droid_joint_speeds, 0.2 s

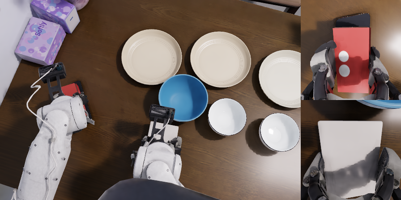R joints -82 -100 50 -95 -107 33 80, 341 35 26, 40 4 -91, 12 -99 1, 93. L joints 90 -86 -91 -111 92 34 -77, 381 335 54, 39 27 -88, 57 -82 0, 50. Camera 176 20 1027, 27 8 -96, 30 -96 0

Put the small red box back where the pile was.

[-0.02, 0.01, 0.01, -0.03, 0.03, -0.01, -0.02, 0.29, 0.00, -0.04, -0.03, 0.00, 0.02, -0.04, -0.01, 0.64]
